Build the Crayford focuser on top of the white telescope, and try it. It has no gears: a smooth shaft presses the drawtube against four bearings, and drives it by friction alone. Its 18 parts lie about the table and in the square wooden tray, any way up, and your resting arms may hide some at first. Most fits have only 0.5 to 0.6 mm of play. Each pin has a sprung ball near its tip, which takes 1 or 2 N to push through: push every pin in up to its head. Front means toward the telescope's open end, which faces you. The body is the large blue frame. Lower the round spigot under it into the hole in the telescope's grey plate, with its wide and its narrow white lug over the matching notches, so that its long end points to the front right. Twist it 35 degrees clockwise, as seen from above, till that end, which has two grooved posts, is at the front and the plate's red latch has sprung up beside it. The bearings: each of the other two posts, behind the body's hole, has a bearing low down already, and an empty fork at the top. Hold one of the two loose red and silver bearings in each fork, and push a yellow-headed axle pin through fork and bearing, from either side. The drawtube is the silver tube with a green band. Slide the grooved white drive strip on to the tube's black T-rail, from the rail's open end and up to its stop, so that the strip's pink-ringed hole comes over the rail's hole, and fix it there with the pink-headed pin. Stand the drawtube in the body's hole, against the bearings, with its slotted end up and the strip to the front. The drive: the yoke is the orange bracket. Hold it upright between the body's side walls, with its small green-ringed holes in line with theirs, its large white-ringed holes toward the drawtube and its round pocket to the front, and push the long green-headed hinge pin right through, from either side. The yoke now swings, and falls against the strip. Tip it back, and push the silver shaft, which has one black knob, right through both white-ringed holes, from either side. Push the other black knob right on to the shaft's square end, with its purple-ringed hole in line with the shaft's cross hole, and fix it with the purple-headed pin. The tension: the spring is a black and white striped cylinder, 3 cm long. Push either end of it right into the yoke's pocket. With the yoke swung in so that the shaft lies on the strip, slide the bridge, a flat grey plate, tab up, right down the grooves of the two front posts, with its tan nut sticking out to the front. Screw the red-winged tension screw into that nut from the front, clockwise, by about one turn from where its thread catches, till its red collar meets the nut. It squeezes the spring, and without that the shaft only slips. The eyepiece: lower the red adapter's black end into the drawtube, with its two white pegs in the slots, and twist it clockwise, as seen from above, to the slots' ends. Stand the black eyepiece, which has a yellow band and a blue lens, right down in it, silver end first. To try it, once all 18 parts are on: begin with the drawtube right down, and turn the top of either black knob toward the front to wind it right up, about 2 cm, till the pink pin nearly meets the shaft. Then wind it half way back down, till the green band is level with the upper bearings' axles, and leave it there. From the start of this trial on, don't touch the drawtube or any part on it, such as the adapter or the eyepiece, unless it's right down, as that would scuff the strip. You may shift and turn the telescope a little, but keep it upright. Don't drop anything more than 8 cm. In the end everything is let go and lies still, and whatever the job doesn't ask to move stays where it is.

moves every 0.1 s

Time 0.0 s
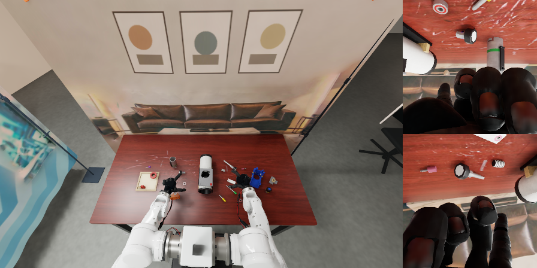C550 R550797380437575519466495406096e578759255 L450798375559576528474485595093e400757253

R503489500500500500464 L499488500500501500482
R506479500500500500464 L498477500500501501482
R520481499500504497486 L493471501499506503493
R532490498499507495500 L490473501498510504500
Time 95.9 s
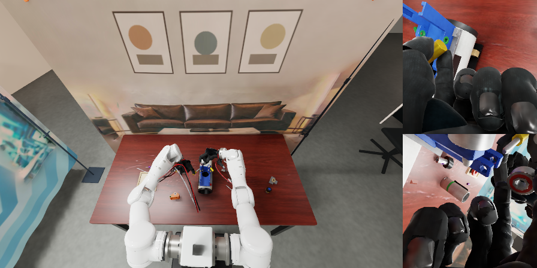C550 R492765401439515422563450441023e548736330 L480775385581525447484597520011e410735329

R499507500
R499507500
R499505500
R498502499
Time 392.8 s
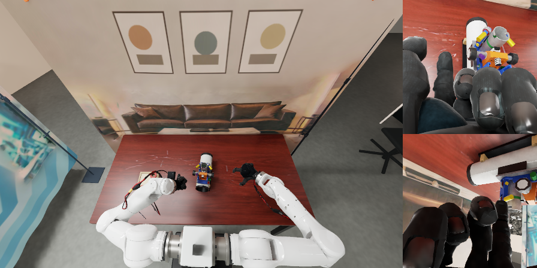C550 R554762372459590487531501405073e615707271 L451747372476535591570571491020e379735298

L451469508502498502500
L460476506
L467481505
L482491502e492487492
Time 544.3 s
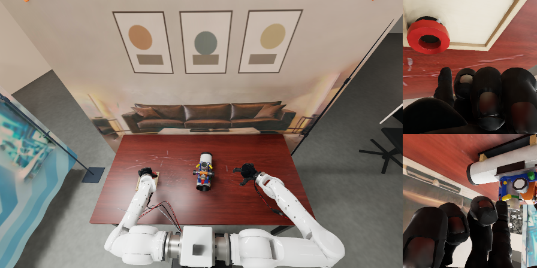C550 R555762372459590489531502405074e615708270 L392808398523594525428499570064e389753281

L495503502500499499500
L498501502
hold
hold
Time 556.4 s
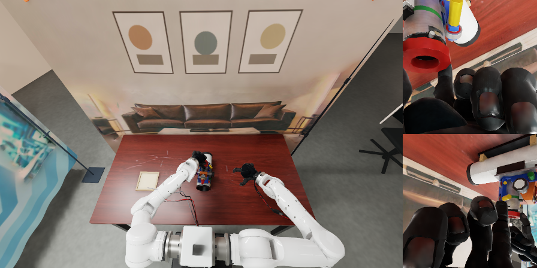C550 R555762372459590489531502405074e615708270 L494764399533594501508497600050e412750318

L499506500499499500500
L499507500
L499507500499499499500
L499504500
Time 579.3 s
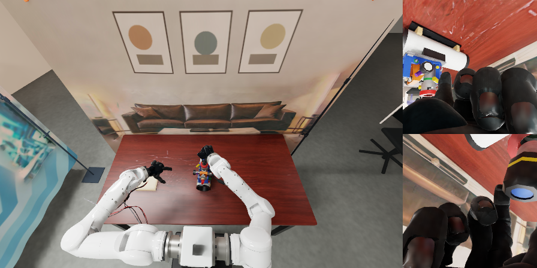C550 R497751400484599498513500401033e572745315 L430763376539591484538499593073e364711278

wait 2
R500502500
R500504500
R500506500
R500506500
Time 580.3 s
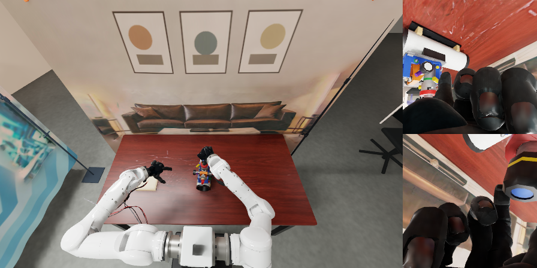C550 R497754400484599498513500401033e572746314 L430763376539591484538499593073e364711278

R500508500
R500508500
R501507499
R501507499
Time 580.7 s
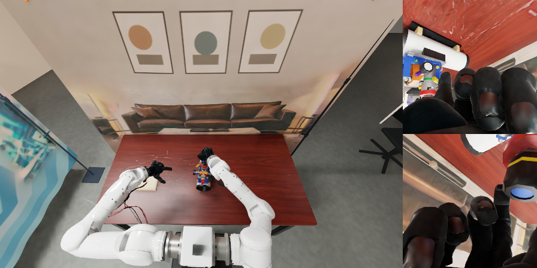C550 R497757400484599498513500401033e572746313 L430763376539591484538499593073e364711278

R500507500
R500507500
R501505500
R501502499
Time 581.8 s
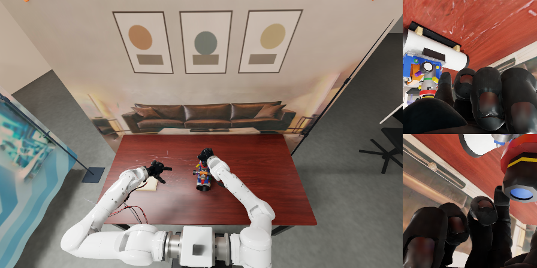C550 R497759400484599497513499401041e572747312 L430763376539591484538499593073e364711278

R500501500500499500511
hold
hold
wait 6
R499493500
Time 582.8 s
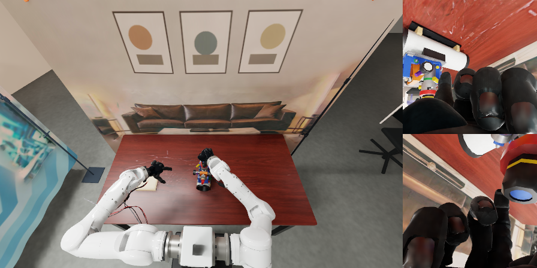C550 R497759400484599497513499401047e572747313 L430763376539591484538499593073e364711278

R498487501
R496477501
R495473500
R498472499497503503500
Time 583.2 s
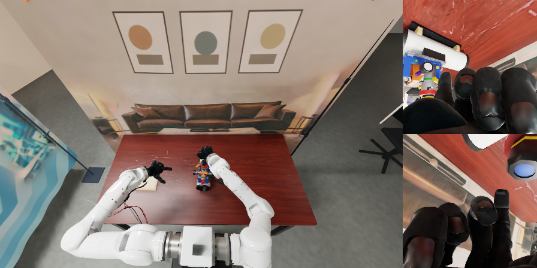C550 R496751400483599496513498401047e571745316 L430763376539591484538499593073e364711278

R501474499492506505500
R509481499489509507500
R515488499488510508500
R520496498486510508500
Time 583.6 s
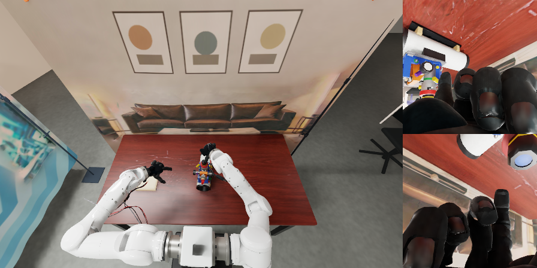C550 R500745398473595483502483402047e569743318 L430763376539591484538499593073e364711278

R520498498486510508500
R520501498486511507500
R520502498486511507500
R519505498486510508500
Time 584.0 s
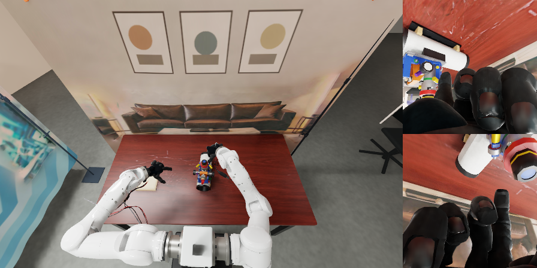C550 R508745397459586470492463407047e570743318 L430763376539591484538499593073e364711278

R519508498486510508500
R518512497485511508500
R516513498485511508500
R514515498485510507500e509497498
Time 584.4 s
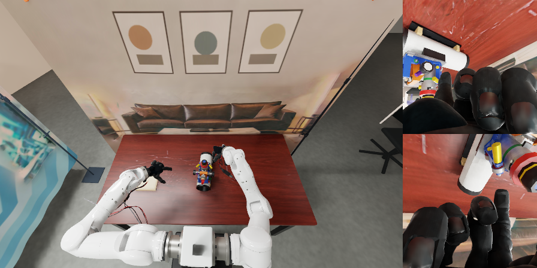C550 R514749395444573460485444419047e571744317 L430763376539591484538499593073e364711278

R513516498485510507500e511496498
R512518499485510507500
R510518499486510507500
R508520499485511507500
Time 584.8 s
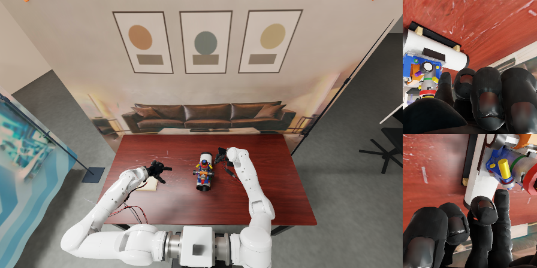C550 R518756395431558456481427434047e573743316 L430763376539591484538499593073e364711278

R506519499485510508500e506499498
R506520498485510508500e508497498
R509521499485511506500
R506520499485510507500
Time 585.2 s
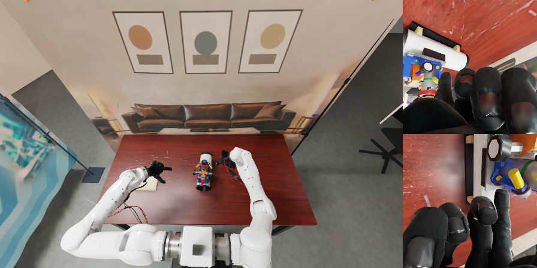C550 R520763394419540457483414453047e575743315 L430763376539591484538499593073e364711278

R504521499485510508500
R503521498485510508500e503500498
R503521497485510508500e505499498
R504522498485510506500
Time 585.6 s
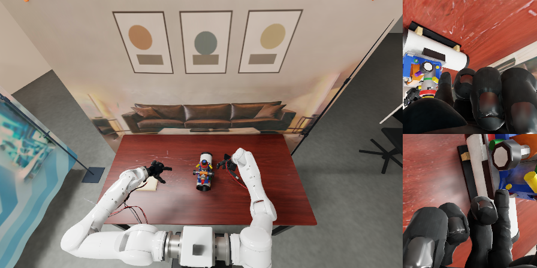C550 R521771394410521462489404473047e575744314 L430763376539591484538499593073e364711278

R502520498486510506500
R500513498491506505500
R499511497492505504500
R498511497491506504500e503499499
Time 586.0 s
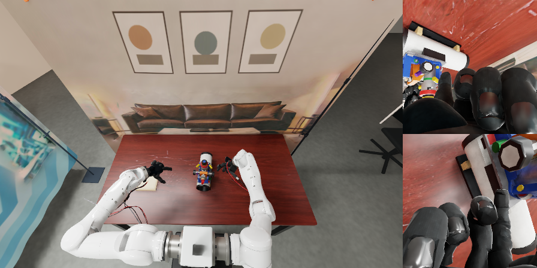C550 R521776393405509469494401487047e574745314 L430763376539591484538499593073e364711278

R498512496491506504500e504499499
R502510498495503501500
R499506498497502501500
R497506497497502502500
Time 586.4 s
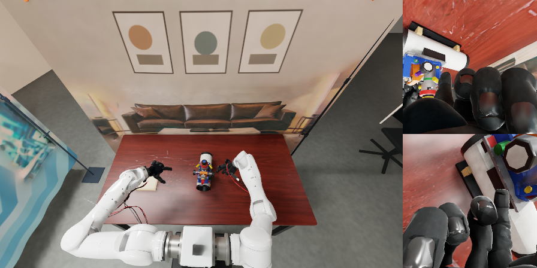C550 R521778392404504473497400494047e574745314 L430763376539591484538499593073e364711278

R495506496496502502500
R495506496496502502500
R496505496497502501500
R498504497e505499499
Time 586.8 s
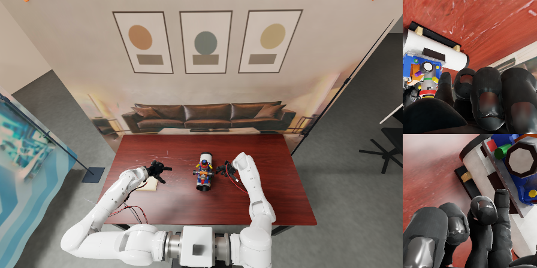C550 R519780391403501476500400499047e574746313 L430763376539591484538499593073e364711278

R499501499e505497500
hold
hold
hold
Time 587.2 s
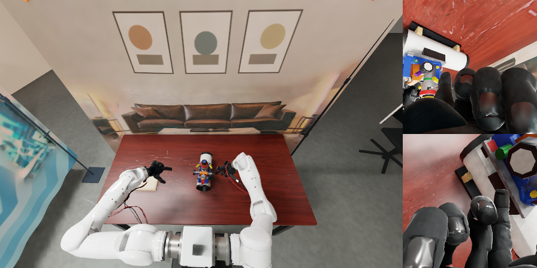C550 R519781391403501476499400499047e575745313 L430763376539591484538499593073e364711278

hold
hold
R494500496
R490500493
R490502492
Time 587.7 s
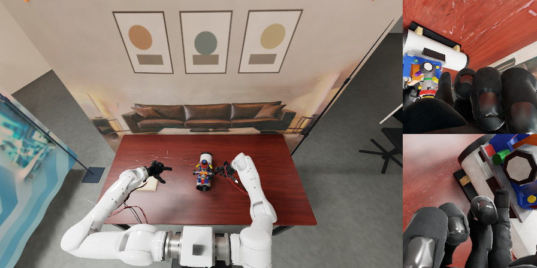C550 R517780389403501476499400499047e575746312 L430763376539591484538499593073e364711278

R494502495
R495502496
R494501496
R494502495
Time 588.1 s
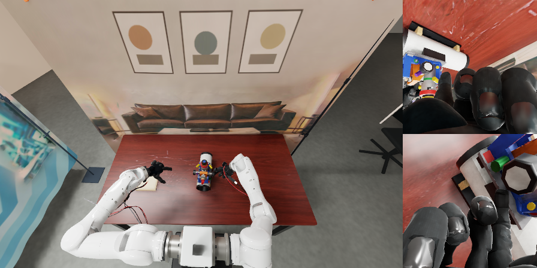C550 R514780388403501476499400499047e574747311 L430763376539591484538499593073e364711278

R494502495
R494502495
R495502496e504499499
R497502498e504498499
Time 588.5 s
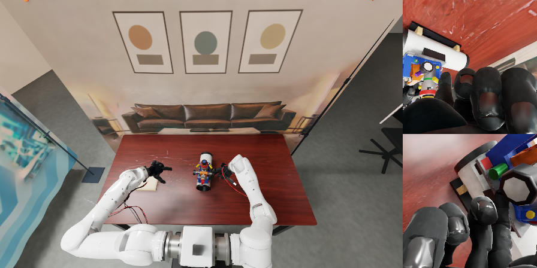C550 R512780387403501476500400499047e575748310 L430763376539591484538499593073e364711278

R501502499
hold
hold
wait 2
R500500500500500500477
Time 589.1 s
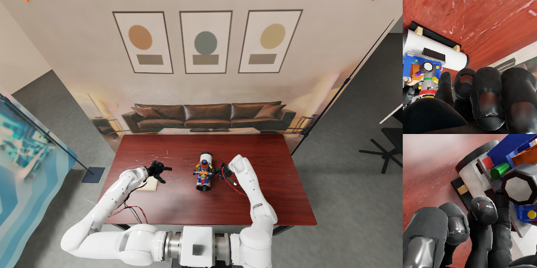C550 R512781387403501476499400499042e575747310 L430763376539591484538499593073e364711278

R500500500500500500477
R500500500500500500491
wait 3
R500500500500500501506
hold
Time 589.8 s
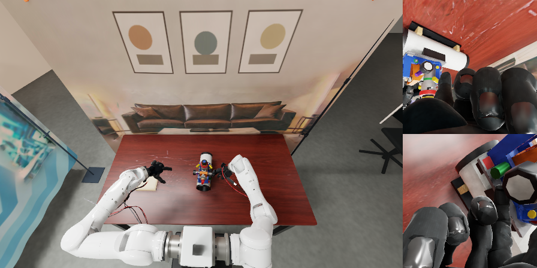C550 R512781387403501476499400499034e575747310 L430763376539591484538499593073e364711278

hold
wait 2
R500500500504500500500
R500500500508500499500
R500500499512500499500
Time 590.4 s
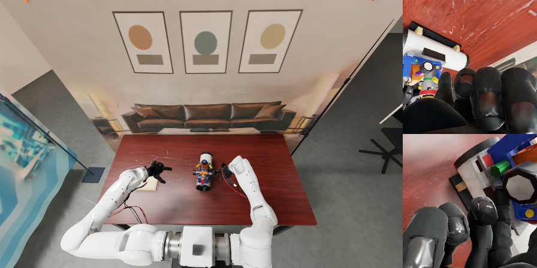C550 R512781387403503476499400491033e575749307 L430763376539591484538499593073e364711278

R500500499515500499500
R500501499517500499500
R500501499519500499500
R500501499520500498500
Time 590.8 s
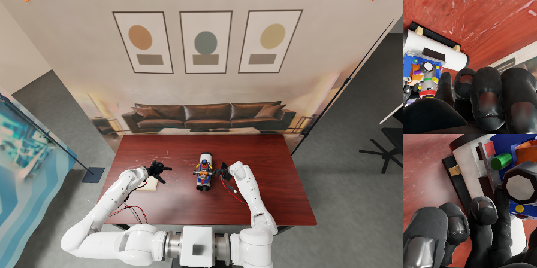C550 R512781387403512478496406467033e575755299 L430763376539591484538499593073e364711278

R500500499520500498500
R500501499519500499500e491516472
R500501499519501499500e490515472
R500501499519501499500
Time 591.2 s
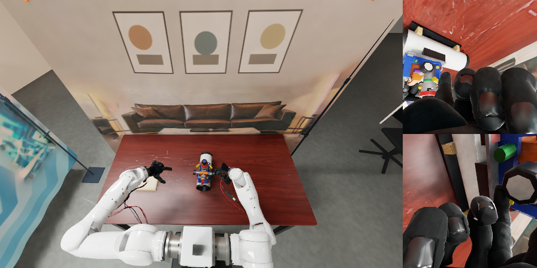C550 R512781387404520482494419442033e572760288 L430763376539591484538499593073e364711278

R500501499519500498500
R500501499519500498500
R500501499519500499500
R500501499519501499500
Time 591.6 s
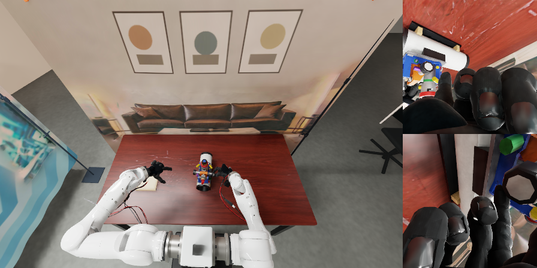C550 R512781387404527489492438422033e571763279 L430763376539591484538499593073e364711278

R500501499519501499500
R500501499520500498500
R501501499519500498500
R500502499519500499500
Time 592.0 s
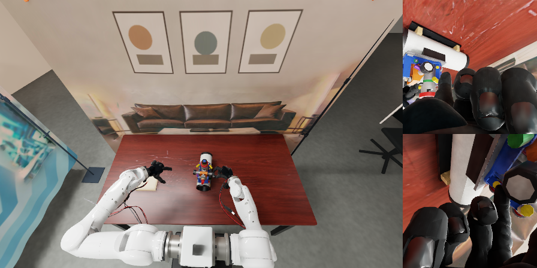C550 R513781387405532497490463408033e569764272 L430763376539591484538499593073e364711278

R500502499519500499500
R500502499519500499500
R500502499519500498500
R499502499519500498500
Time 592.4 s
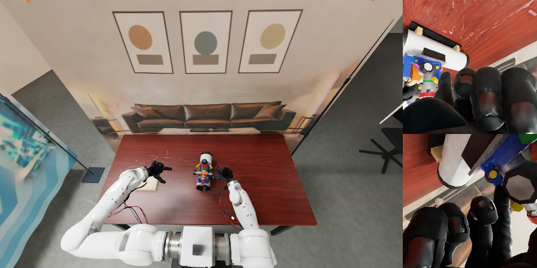C550 R513781388406534507489491401033e568765269 L430763376539591484538499593073e364711278

R499503499518500499500
R499503500518500499500
R499503500519500499500
R499502500519500498500
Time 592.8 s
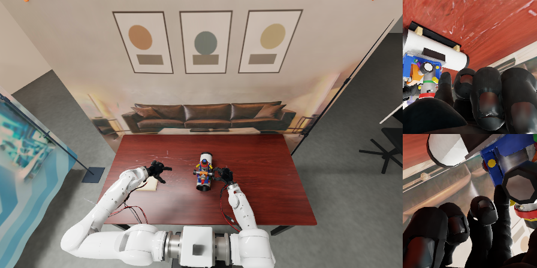C550 R513781388407533517489519402033e567765270 L430763376539591484538499593073e364711278

R499502500518500498500
R499503500517500499500
R499503500516499499500
R499503501512499499500
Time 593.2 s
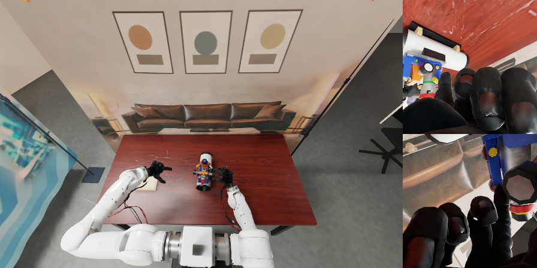C550 R513781388408530525490542410033e565766274 L430763376539591484538499593073e364711278

R498502501509499499500
R498502500505500499500
R499502500
R499502500
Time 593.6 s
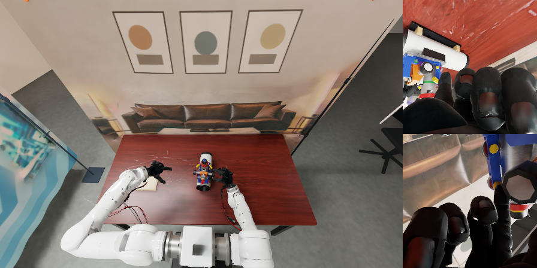C550 R513781388408529527490548413033e565766276 L430763376539591484538499593073e364711278

R499502500
R499502500
R499502500
R499502500
R499502499
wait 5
R499501499500500500520
R499501499500500500520
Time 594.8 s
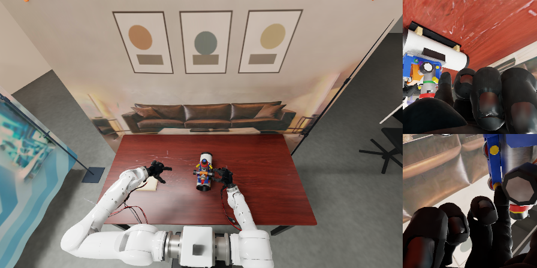C550 R513782388408530527490548413041e565766276 L430763376539591484538499593073e364711278

R499500499500500500511
R501497501
R501497501
R501497501
R501498501
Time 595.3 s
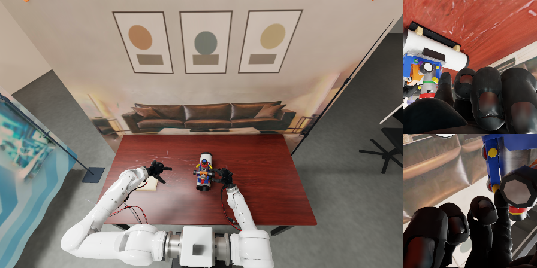C550 R512782388408530527490548413046e564766276 L430763376539591484538499593073e364711278

hold
hold
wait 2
R505500500496500501500
R509499500492500501500
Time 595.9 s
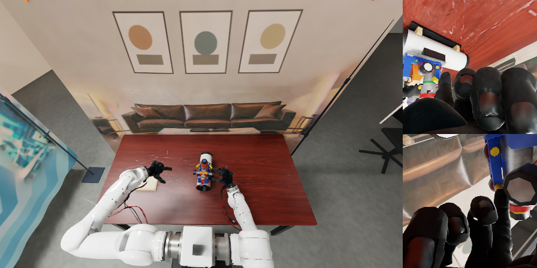C550 R514782388408530526490545411046e565766275 L430763376539591484538499593073e364711278

R507499498487500501500
R503499498484500501500
R501499497482500502500
R501499497482500502500
